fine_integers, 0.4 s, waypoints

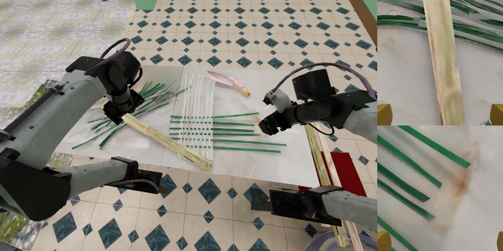R 271 -188 118, 36 25 -90, 67 -74 6, 76. L 213 342 171, 18 32 -93, 87 -50 -1, 70. Camera -55 36 619, 46 14 -88, 16 -98 -7
27090,-18774,11797,-27566,-10793,-6699,7607,21309,34239,17099,-25156,-14583,-4796,7006

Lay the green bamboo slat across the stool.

26740,-5521,13653,-26303,-12218,-6711,7618,25949,44740,25662,-27472,-10125,-6082,6942
